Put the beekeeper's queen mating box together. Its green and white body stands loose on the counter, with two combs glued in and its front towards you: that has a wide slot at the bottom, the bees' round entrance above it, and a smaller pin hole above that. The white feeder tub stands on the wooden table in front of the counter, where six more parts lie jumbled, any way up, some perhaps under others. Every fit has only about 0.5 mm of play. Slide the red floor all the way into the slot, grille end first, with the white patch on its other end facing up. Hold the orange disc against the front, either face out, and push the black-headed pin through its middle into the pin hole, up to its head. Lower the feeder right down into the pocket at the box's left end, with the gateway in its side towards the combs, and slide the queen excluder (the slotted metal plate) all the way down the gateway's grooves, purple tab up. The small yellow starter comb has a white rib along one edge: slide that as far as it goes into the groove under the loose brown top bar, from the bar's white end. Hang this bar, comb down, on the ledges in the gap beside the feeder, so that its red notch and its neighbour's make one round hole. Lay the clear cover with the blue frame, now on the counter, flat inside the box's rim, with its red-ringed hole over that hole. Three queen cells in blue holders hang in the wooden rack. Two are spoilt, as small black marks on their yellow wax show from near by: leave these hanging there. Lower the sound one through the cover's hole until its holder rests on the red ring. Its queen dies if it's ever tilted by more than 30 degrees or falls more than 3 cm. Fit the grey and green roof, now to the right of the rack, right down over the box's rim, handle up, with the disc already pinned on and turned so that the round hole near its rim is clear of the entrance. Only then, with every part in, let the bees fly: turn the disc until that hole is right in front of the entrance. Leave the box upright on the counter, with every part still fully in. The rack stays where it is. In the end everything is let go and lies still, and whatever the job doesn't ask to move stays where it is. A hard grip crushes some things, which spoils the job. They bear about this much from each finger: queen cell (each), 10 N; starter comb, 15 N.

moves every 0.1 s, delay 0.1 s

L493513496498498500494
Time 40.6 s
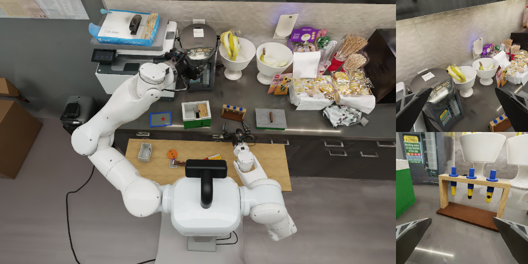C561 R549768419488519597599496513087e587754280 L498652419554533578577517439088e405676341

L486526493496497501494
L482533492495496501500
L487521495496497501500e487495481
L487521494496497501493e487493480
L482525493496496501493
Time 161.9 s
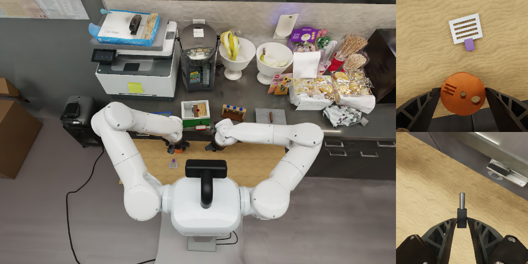C561 R520774380483598513589509545012e603685347 L472783384502600508402500520059e426659351

R477461534501514506490e488494508 L512493505507469486490
R475461531500514507490 L513493505506468485490
R476462531500514507490 L514494505505468484490
R478461532500514506490 L515494505505468484490
R481467527500511505490 L516493505504468483490
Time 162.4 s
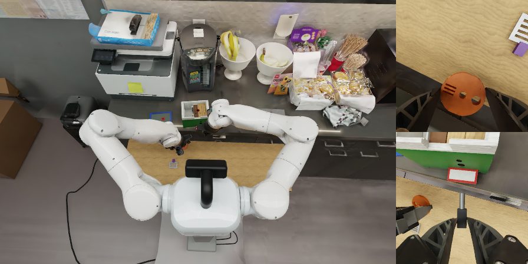C561 R508754396476596516596521517012e596681352 L479779389518594529415530458060e413666345

R483471523501509504490e488505507 L517493504504469482490
R491483513501505502490e494512505 L515493505504470481490
R494494503 L515494504504470480490
L513494505504470480490
L513496503504472480490
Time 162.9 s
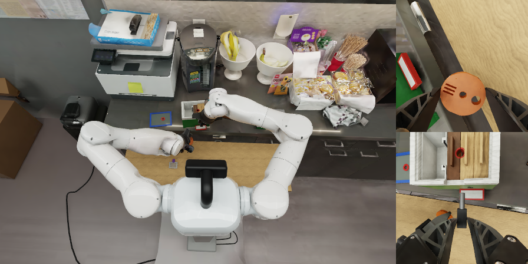C561 R504747402474595519596524510012e592682354 L486775392526582551465557425060e405681342

L512496503505473480490
Re500509501 L513496502506475481490e498544496
Re500510501 L513496502509479483490e504542499
L514496503512482485490
L514497502512483484490
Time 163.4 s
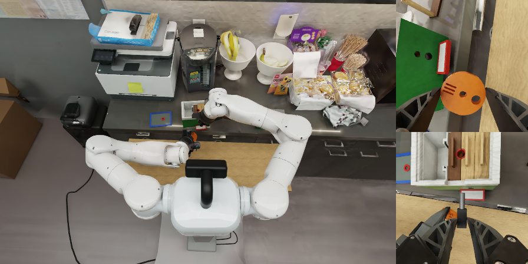C561 R504747402474595519596525510012e592684354 L491771396524565572515571431059e403701340

L514498501512484484490
L513499502511485483490e519533504
L513499502511487482490e521529505
L512496505512488483490
L511497504512488482490
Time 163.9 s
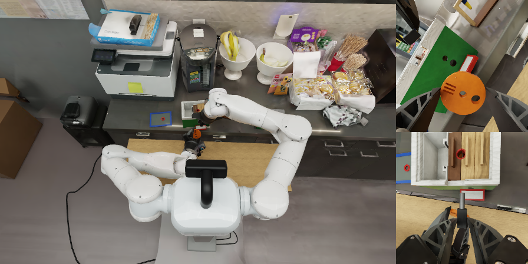C561 R504747402474595519596524510012e592684355 L496768399517539591555573459059e411720339

L511495505512488480490
Re500507500 L511496504511489479490e521535487
Re500507500 L510495505510490478490e519535482
L507498504509490477490
L506497504509491477490
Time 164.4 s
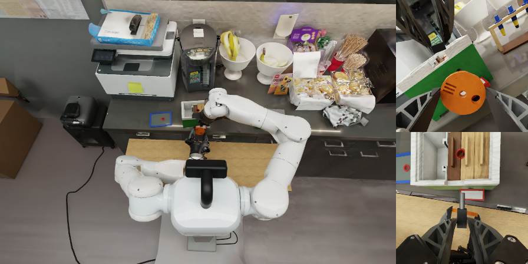C561 R504747402474595519596525510012e592686355 L501764402506511599587547489059e422737333

L507496504508493477490
L506496504507494479490e517524480
L504496504507494480490e517525476
L501501505505493480490
L502499509505494481490
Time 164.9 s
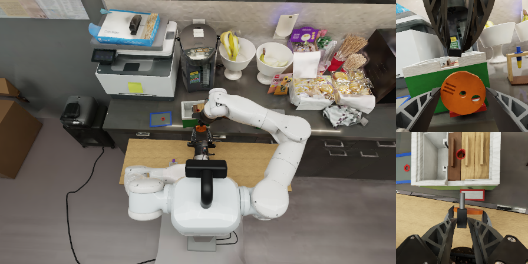C561 R504747402474595519596525510012e592686355 L504761403498498600599514502059e429746327

L501498515504497489490e514512489
L500500518502499496490e509510487
L496503514
L497500510
L499500505e504505493
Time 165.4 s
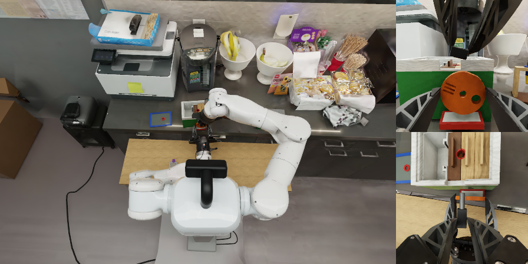C561 R504747402474595519596524510012e592686355 L504761410494495600600500506059e434750323

L499499503e504505492
L499502500
hold
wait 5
L498502505500499501490
L497503510501498502490
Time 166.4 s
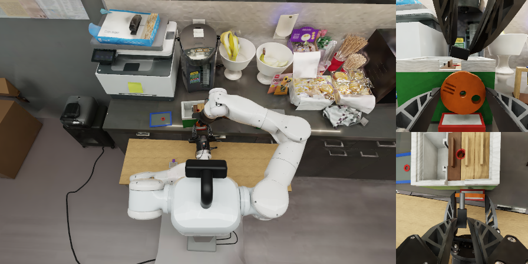C561 R504747402474595519596524510012e592687355 L504761411493495600600500507059e436752321

R501512500 L498502509
R501521500 L500499504e505506489
R501519498 L500499502e504508485
R501516499 L498503500
R501515500
